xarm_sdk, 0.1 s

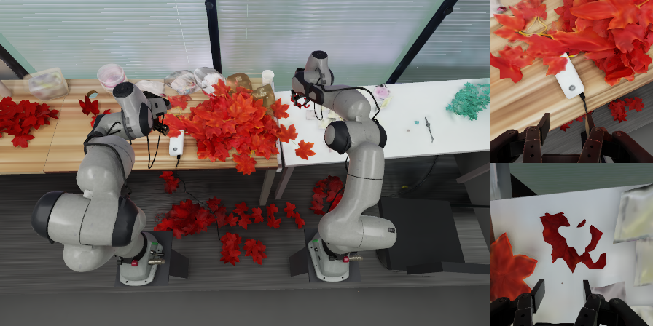R 765 -368 59, 0 2 -100, 0 -100 -2, 54. L 469 328 258, 15 -8 -99, -44 -90 0, 51. Camera -175 -14 1323, 41 -3 -91, -2 -100 2
right.set_servo_cartesian([764.7, -367.6, 59.1, -178.7, -0.1, -0.2])
right.set_gripper_position(522)
left.set_servo_cartesian([469.1, 327.7, 257.9, 179.8, -9.7, -26.0])
left.set_gripper_position(498)

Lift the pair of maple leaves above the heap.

right.set_servo_cartesian([701.1, -351.0, 62.6, -178.4, 0.5, -8.1])
right.set_gripper_position(521)
left.set_servo_cartesian([468.9, 327.9, 257.8, 179.8, -9.7, -26.0])
left.set_gripper_position(502)
